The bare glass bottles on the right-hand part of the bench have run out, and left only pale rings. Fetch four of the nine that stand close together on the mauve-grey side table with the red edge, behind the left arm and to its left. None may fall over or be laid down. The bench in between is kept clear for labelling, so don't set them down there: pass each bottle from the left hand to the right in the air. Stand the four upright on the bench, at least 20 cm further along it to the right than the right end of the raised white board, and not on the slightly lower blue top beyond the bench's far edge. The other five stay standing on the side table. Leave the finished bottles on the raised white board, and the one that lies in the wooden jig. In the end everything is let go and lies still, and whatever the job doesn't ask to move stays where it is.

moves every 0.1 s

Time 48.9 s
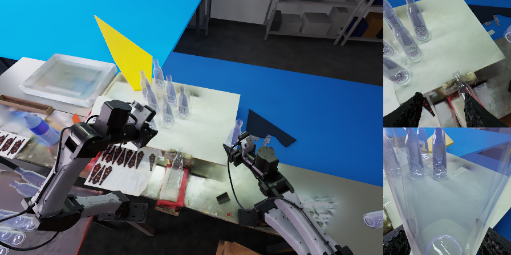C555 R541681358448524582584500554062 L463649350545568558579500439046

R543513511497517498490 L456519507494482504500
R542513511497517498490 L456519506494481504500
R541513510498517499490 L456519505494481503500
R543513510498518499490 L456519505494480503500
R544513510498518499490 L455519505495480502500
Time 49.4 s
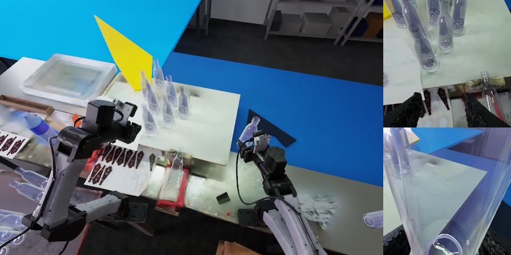C555 R558684363469525592595501532062 L446652356527569567593500463047

R545511510498519499490 L456518504495480502500
R545511509499519499490 L456518504495479501500
R545513508499519499490 L458515505496480501500
R546515506500519499490 L457515505496480501505
R546514505501519499490 L457514506497480500505
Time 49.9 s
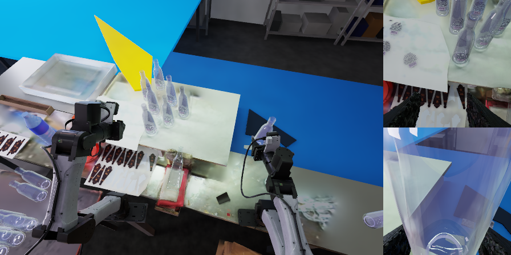C555 R576688365493528596600501507062 L427656359506571570600500491050

R546511501502519499490 L457513505498480500500
R546510498503519499490 L458513505499481500500
R546508495503519499490 L459513504500481500500
R546507492504520499490 L459513502500481500500
R545504490504520499490 L459513497501481500500
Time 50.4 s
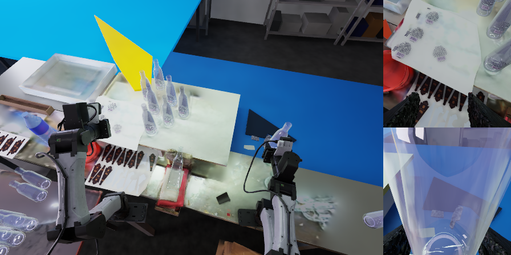C555 R592695364514531594599501485062 L412660360489573568599500516051

R545503488505520498490 L459513493501481501500
R545503487504520498490 L460514487501481501500
R545504486504520498490 L462514484501481501500
R545503486504520498490 L462515481500481500500
R545504486504519498490 L463515480500480500500
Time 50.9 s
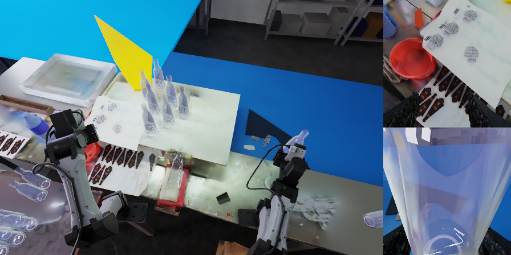C555 R609698358538530588592500461062 L395665355471572563591500542051

R545505485504519498490 L464515478500480500500
R545506484503519498490 L466516477500481500500
R544505484503519498490 L466515475500480501500
R544503484504519497490 L466515475500480501500
R545500483504518496490 L467515474500481501500
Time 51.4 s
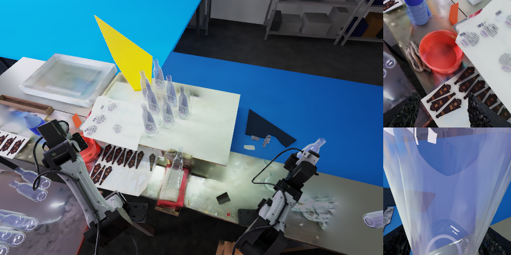C555 R627705351559532574578500438062 L380671344454572551575500567051

R545500482504518496490 L466515472500480500500
R545499482504518495490 L467514471500480500500
R544498482505517495490 L468514472500481500500
R544498482505516495490 L469514472500482501500
R545496480505516494490 L469515471500482501500
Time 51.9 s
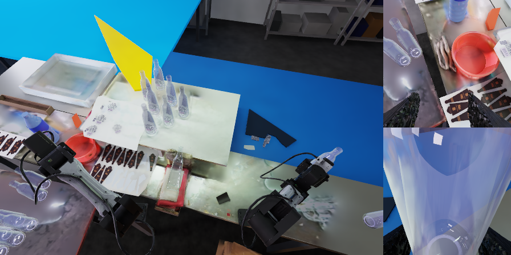C555 R644710343573534560563500423062 L367676332442572537554500584051

R545494481505515494490 L469515471500482500500
R545491482505515493490 L468515471500482500500
R547486484505514492490 L468516471500483500500
R550482485505514490490 L468518469500483500500
R551480485505513490490 L468518469500484500500
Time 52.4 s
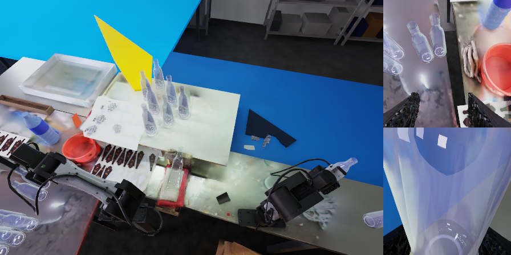C555 R659717336581535546549500413062 L355680320434572523533500595051

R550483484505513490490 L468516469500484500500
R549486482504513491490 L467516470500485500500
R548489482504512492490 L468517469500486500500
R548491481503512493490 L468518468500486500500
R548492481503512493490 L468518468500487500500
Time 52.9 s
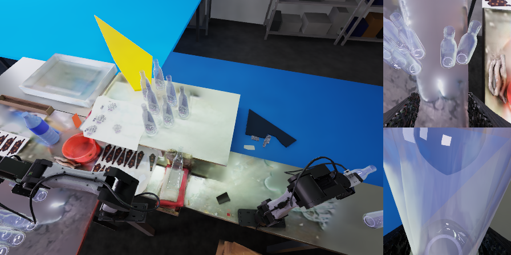C555 R676719329588533535537500407062 L343685308431572510514500599051

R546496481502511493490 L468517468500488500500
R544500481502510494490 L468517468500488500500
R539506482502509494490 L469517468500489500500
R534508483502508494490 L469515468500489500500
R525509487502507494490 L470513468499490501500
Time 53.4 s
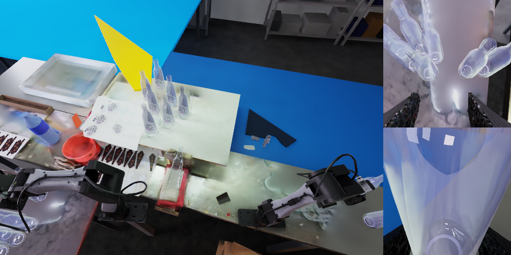C555 R689725324591532527529500404062 L333691297432574500500500600051

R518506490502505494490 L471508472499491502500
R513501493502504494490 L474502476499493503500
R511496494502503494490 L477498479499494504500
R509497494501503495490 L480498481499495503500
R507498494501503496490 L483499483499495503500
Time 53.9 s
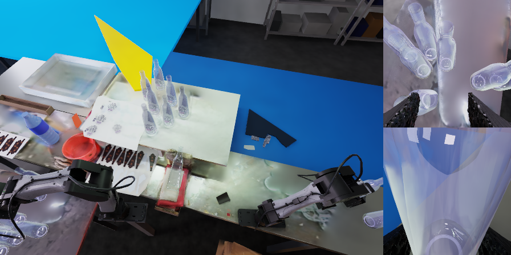C555 R692730323592530526527500404062 L325696289432573495492500600051

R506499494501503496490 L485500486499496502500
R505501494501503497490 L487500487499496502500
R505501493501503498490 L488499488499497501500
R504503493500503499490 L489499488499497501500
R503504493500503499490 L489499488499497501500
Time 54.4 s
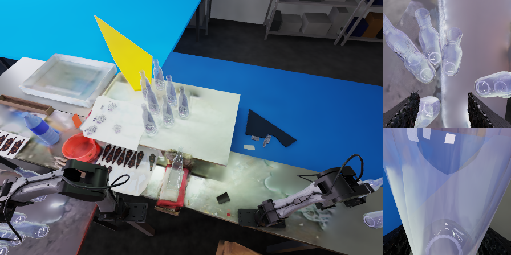C555 R693730323593527526527500404062 L321696287432573493489500599051

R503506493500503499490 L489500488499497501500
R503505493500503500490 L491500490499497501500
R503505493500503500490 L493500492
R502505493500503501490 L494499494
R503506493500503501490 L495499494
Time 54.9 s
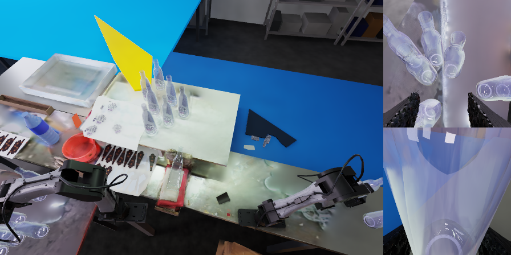C555 R693730323593526526527500404062 L320696286432573492488500599051

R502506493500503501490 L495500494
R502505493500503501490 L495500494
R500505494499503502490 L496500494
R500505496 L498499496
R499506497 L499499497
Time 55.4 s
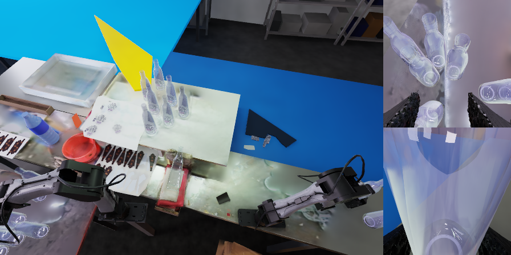C555 R694730321594525523524499403062 L319697284432572491487500599051

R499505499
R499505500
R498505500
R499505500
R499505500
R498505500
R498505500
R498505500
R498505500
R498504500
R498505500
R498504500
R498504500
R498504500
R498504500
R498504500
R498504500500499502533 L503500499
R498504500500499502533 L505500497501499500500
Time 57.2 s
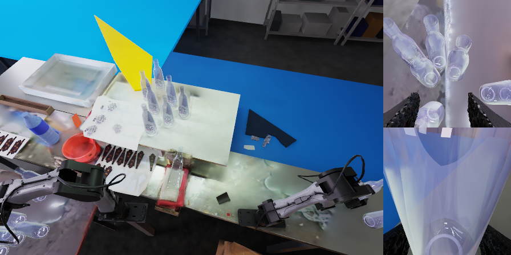C555 R694731321594527523524499403079 L319696283431572490486501599051

R499503500500499501528 L512500492501497500500
R500496501 L519500489501496500500
R500492501501499497500 L527504486501494500500
R498492501501499497500 L534509485501494499500
R494491499501499497500 L527519490501495499500
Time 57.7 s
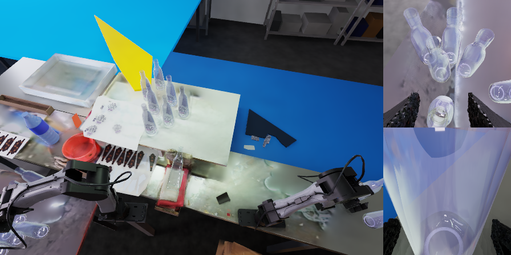C555 R693733321593530522523499403094 L325697276432572485479501598051

R490489498501500497500 L518527494501497499500
R485485497501500498500 L508529500
R484477497501499498500 L503526501
R483472497501499499500 L500518501
R482476497500499501500 L500516501
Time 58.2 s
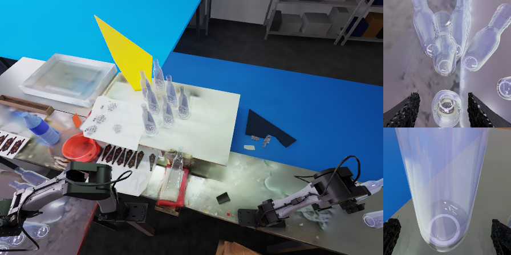C555 R687729319592532522523499403094 L327705275433572484477500597051

R483484496499499503500 L501515502
R487492497499499504500 L502514502
R489495498499499504500 L503513502
R489495499499499503500 L504513502
R489493499499499503500 L505513503
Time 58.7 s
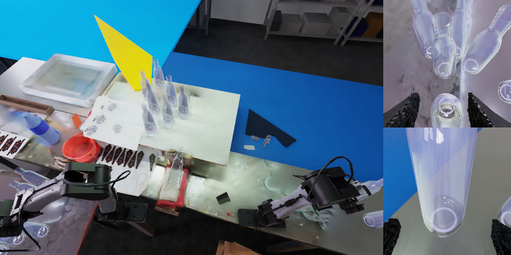C555 R683727318591537521523499403094 L326706275432571483477500597051

R489491499 L505514503
R491491500 L505513503
R491492500500499501500 L506513503
R492492500500499502500 L506513503
R494492501 L506512503
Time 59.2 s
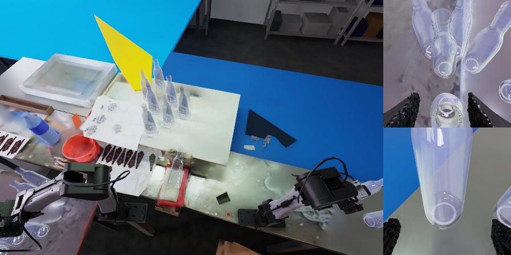C555 R680725317589540521523500403094 L327708275432572483477500597051

R496493501 L505509503
R497496502 L502504502
R498495502 L501502501
R499493502
R499492502501499497500
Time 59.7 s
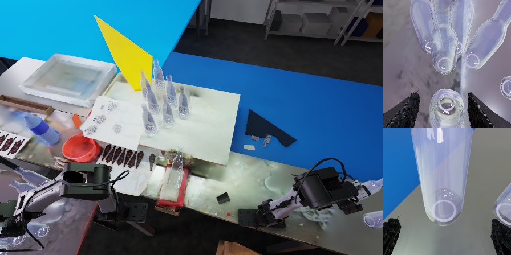C555 R679725317588542521523500403094 L328710275433573484477500597051

R499493502
R499494502
R500495502
R501495502
R501495503
R501496503
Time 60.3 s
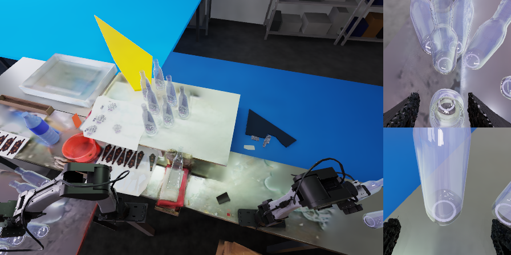C555 R679725317589541521523500403094 L328710275433573484477500597051

R501496502
R501497501
R501498500
hold
hold
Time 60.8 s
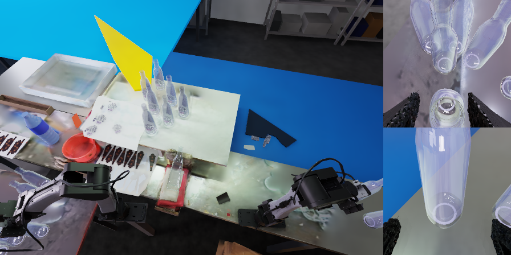C555 R679723317589540521523500403094 L328710275433573484477500597051

hold
hold
L500499501500500500460
L500499501500500500460
L500499500500500500467
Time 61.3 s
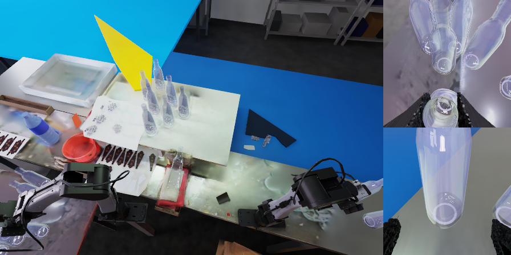C555 R679723317589540522523500403094 L328710275433573484477500597030

L500499500500500500471
L500500500500500500471
L500500500499500500471
R498500502 L500496500
R496499503500499500500 L500492500
R490497505500498500500 L500482500
R484496508499496500500 L500472500
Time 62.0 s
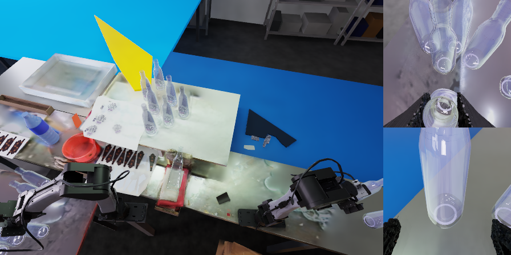C555 R678722317590538522524500403094 L328710275434573484477500597030

R477495513499494501500 L500458500
R473496515499493502500 L498445500
R469499516499492503500 L495434499498500505490
R466503516498492505500 L494429499498500507490
R465505516497491505500 L497430500498500506490
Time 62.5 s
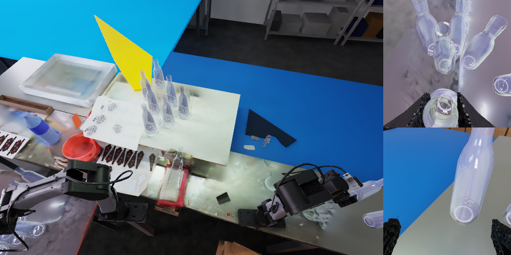C555 R669715324589533531532500405094 L328699275437576485477500597030

R465505516497491506500 L500432502499500505490
R465507515496490506500 L502434504499501505490
R465508515496490506500 L503437505499501504490
R464510515495490507500 L506440508499502503490
R464511515495489507500 L507443511500502502490
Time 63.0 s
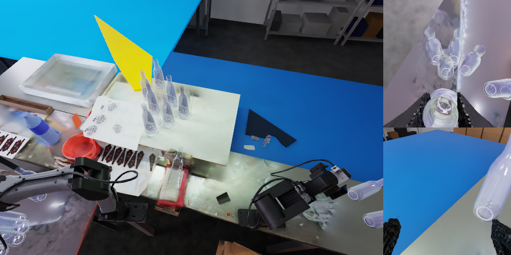C555 R656708332585530544546501411094 L328675275434573484477500597030

R464510514495489507500 L508448516500504502490
R464512513494489507500 L510452520500505501490
R464512514494488507500 L514457525500506501490
R464513513493488507500 L516458528500507501490
R464514513493487507500 L519463532500509501490
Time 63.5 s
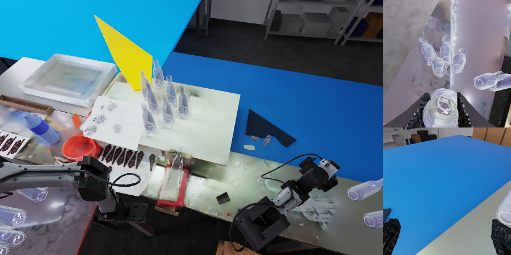C555 R643702340577527557560501420094 L333660283433574489484501599030

R464514513492487507500 L522466534500509502490
R464514513492486507500 L524472536500511502490
R465512513492486506500 L528474538500512503490
R465508513493486505500 L531474538500512505490
R466504514494486504500 L532472539500513507490
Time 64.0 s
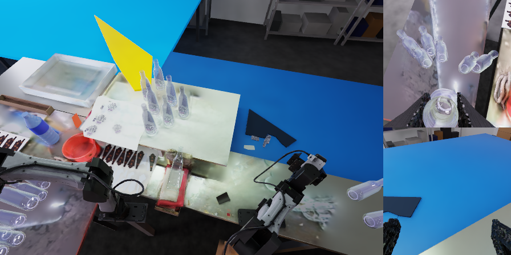C555 R629702347564530570574501432094 L341657297436576499499501600030

R466500514494486503500 L532475538500514507490
R467496514495486502500 L531480537501514506490
R468492515496485502500 L530485537501515505490
R468491514496485501500 L529489537501516504490
R468491514496485501500 L529492537501517503490
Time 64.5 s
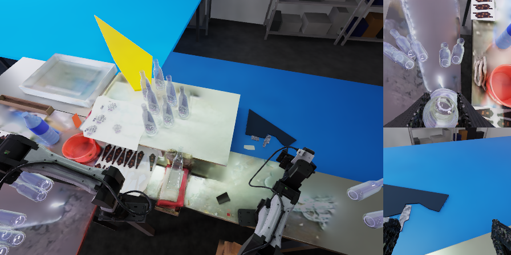C555 R618699353551531581585501447094 L351653311434574512519500598030

R466491514496484501500 L529492536501517503490
R466490513496485500500 L529491536501518503490
R467489513497485500500 L530491535502518504490
R467489512497485500500 L530491534502518504490
R468488512497485500500 L531492534502519503490
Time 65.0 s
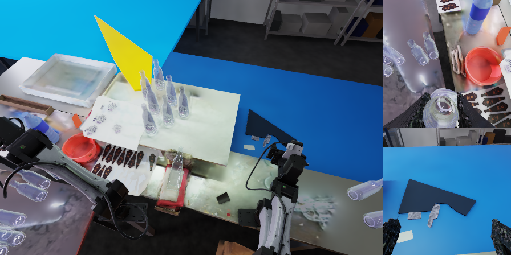C555 R603694360530530590595501468094 L364653327441574530546500589030

R466488512497485500500 L530491533502519503490
R466488512497485499500 L530491533502519503490
R466489511497485499500 L531491532502520503490
R467491510496485500500 L531491531503520503490
R466491507496485500500 L531491529503519503490
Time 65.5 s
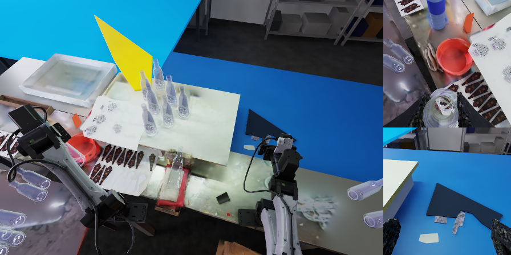C555 R590689364513528595599501486094 L375653340451575544567500574030

R465491505497485499500 L532491529503520503490
R463492501497485499500 L534491529503521503490
R463494499496485499500 L534491529504520503490
R464495496496485499500 L535491528504520503490
R465495493497485499500 L536490527504520502490
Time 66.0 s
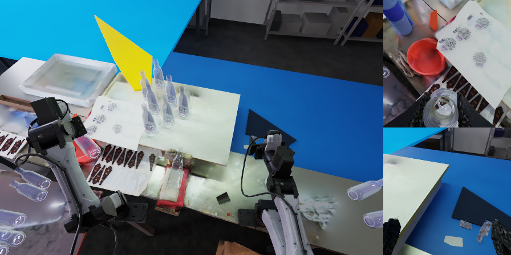C555 R574685365491528596600501510094 L391653353468575557587500549030

R465497491497484499500 L536489525504520502490
R464497490497484498500 L537489523505520502490
R463495489498484498500 L539489521505520502490
R463494489499484498500 L541489518505520502490
R464495488499484499500 L542489516505520502490
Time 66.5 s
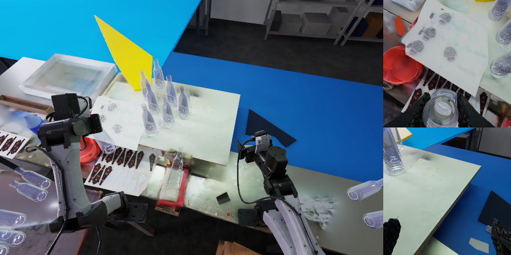C555 R558685362470529591595501531094 L408653359485575564597500522030

R465495488499484499500 L542489514505520501490
R465494488499484499500 L542489511505520501490
R465494488500484499500 L543489509505520500490
R464493488500484499500 L544489508505520500490
R464493488501485499500 L545488506505520500490
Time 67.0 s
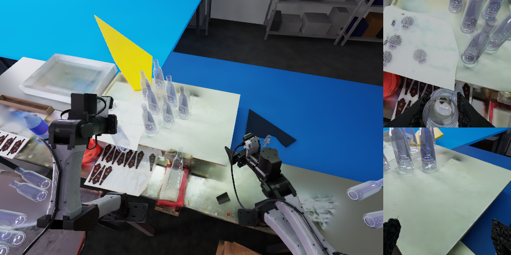C555 R544684357450529582586501552094 L426654361504576565600500494030

R464492489501485499500 L545488505505520500490
R464490491502486499500 L545488504506520499490
R464488492503486500500 L545486502506520499490
R464487492503486501500 L545485502507520498490
R464487491504487501500 L547485502507520498490
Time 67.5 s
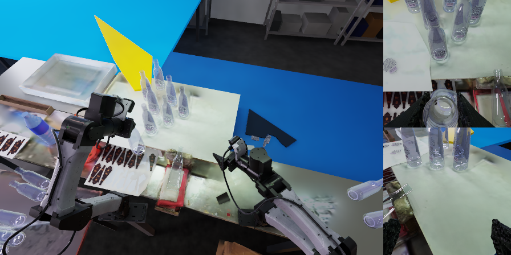C555 R529685351435530570573502568094 L443655359520577560595500468030

R463486491504487501500 L547483502507519497490
R462485490504487502500 L549481501508519497490
R463484492504488502500 L549479502509519496490
R463485492504489502500 L550477501510518495490
R463485491504489503500 L549475501510517494490
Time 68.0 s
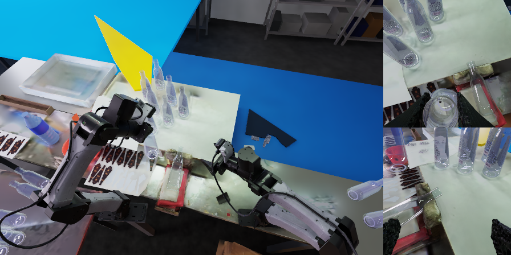C555 R515686346423530556559501581094 L461657355534579551583500445030

R463485491504489503500 L550475500510517494490
R463485491504490503500 L550475500509516493490
R465483492504491503500 L550475498509516493490
R467484493503492503500 L550475497508516492490
R475486497503495503500 L551475495508515492490
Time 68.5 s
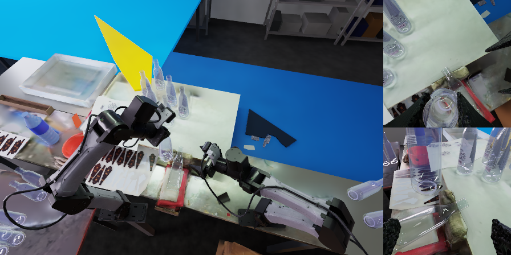C555 R502685341416529545547501588094 L478657351544579543570500429030

R481487499503496503500 L551475492508515492490
R488489501502498502500 L550475490508515492490
R491489503 L544475491507513491490
R492490502 L536475494507510491490
R493492502 L531475495507509491490
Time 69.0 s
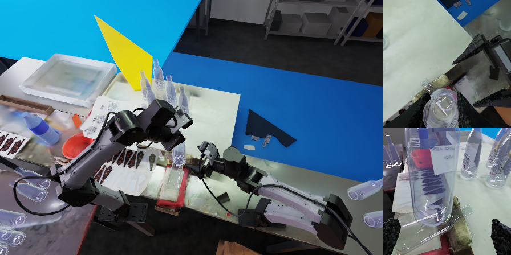C555 R500684341415528544546501589094 L491657346550579536558500419030

R493493502 L529475495507508491490
R493493502 L527475495507507491490
R495494502 L525476497506506491490
R497496501 L522476498506505491490
R499498501 L519476500506504491490
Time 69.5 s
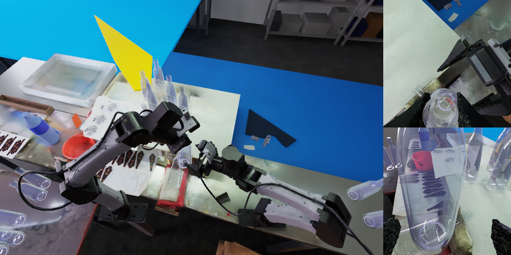C555 R498682341414527544545501589094 L497657343553579533553500415030

L519475499506505491490
L520475499506505491490
L521475498506505491490
L519476499506505492490
L516476500506504492490
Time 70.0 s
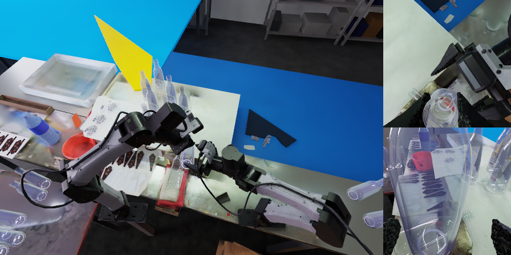C555 R498682342414527544545500589094 L500657342554578531550500414030

L513476501506503492490
L511477501506503492490
L511477501506503492490
L511477501506503492490
L510480501505502492490
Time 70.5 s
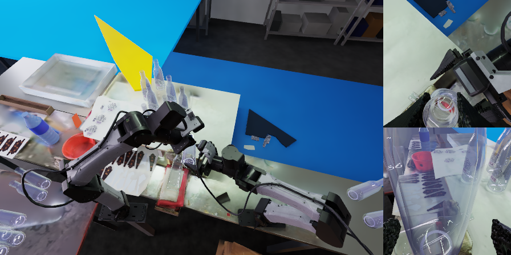C555 R498682341414527543545500589094 L502654342557576532549500413030

L508486501504502494490
L504493501502501497490
L502496500
L500498499
hold
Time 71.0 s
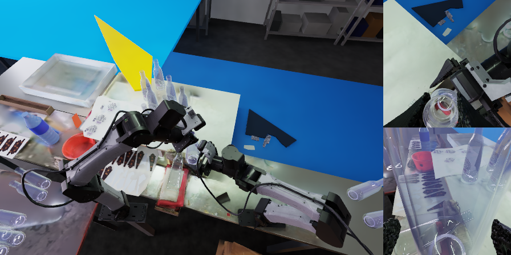C555 R498682341414527543545500589094 L503651342560573534548501412030

hold
hold
R500501500500500500460
R500501500500500500460
R500501500500500500460
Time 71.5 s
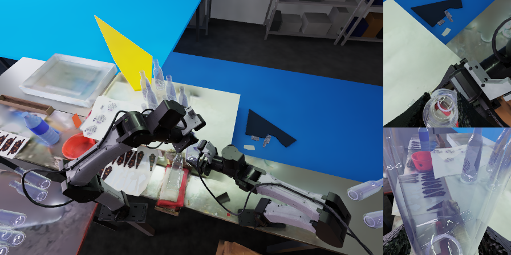C555 R498682342414527544545500589062 L504651342560573533548500412029

R500501499500500500460
R500501499500500500460
R500501499500500500460
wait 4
L499500500500500500514
L499500500500500500514
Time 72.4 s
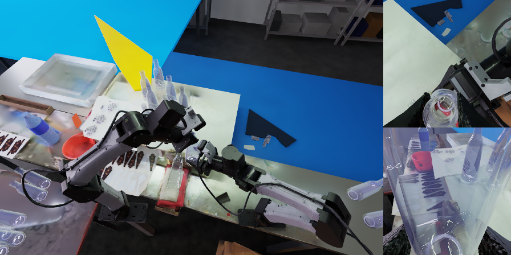C555 R498683341414527543545500589062 L504650342561572534548500412036

L499500500500500500513
R500497501 L496505498498500503500
R500493503502501503490 L495508498498500504500
R500492503502501503490 L495509498497500504500
R503493504502502503490 L492509496497500504500
R507493505502503503490 L490508495498500504500
R516493509502505503490 L483507490498500504500
